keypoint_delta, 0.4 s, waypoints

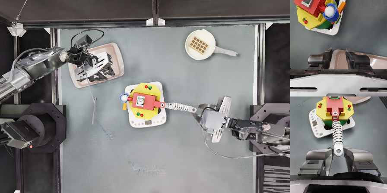R 140 654 -68, -69 70 19, 23 -4 97, 19. L -174 680 61, 42 88 -21, -87 32 -38, 29. Camera 773, -6 100 -3, 100 6 0

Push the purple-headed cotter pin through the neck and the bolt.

R500500500504499518496501482 L465550564450484448447513445
